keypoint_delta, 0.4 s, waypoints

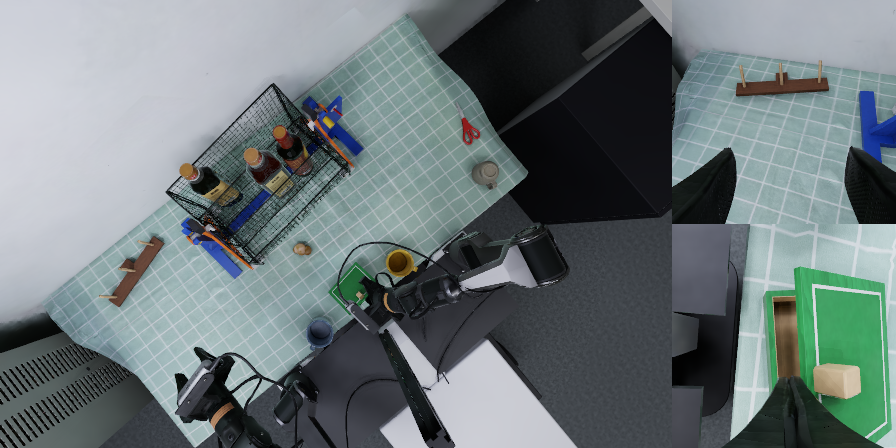R 87 1000 -160, -33 93 -12, -69 -16 70, 0. L -302 782 -263, -69 56 46, 59 5 81, 57. Camera 1085, 0 100 4, 100 0 0

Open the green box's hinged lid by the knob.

R468472531494499499494498499 L500500500503500504497500496
